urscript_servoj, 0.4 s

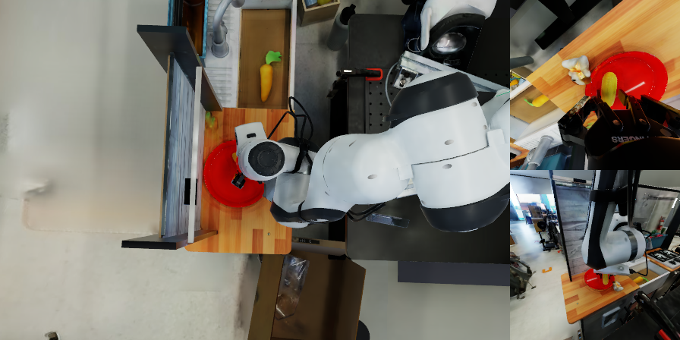R joints 27 60 -11 -110 28 174 23, 577 98 29, 14 -7 -99, 47 88 0, 45. Camera 547 225 1275, 1 -9 -100, -100 -7 0
servoj([0.4679, 1.0433, -0.1999, -1.9119, 0.4818, 3.0428, 0.3929])
rq_move(123)

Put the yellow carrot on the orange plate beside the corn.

servoj([0.5017, 0.9015, -0.2743, -2.0449, 0.5431, 2.9941, 0.4555])
rq_move(126)
